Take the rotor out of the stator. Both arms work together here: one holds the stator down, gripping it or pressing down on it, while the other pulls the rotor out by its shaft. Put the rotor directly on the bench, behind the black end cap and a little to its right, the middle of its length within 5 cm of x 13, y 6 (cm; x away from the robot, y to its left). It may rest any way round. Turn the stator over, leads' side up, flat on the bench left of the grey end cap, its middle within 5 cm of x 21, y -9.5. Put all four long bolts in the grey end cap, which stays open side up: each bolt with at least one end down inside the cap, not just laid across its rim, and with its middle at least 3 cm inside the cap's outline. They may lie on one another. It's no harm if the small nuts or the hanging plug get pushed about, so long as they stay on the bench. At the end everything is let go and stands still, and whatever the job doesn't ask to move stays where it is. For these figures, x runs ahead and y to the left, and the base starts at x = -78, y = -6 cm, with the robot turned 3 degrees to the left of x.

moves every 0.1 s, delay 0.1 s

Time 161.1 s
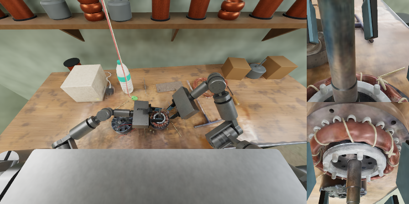C554 R517631324447584489522501402051e582609291 L505625320598517504504500400062e386622276 E500554

R495515497e499506493
R499503499
hold
hold
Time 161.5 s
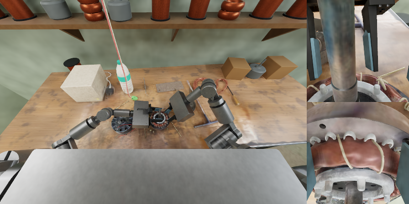C554 R514637324447584489522500402051e582612289 L505625320598517504504500400062e386622276 E500554

hold
R500501500
R500502500
R500502500
R500503500e511498503
R500503500e514498503
R503503502
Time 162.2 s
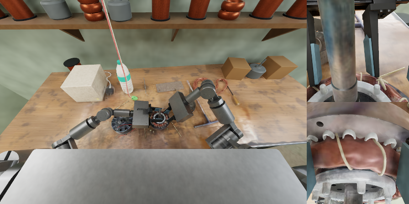C554 R514638323447584489522501403051e583612289 L505625320598517504504500400062e386622276 E500554

R501503501
R500500500
R500500500
hold
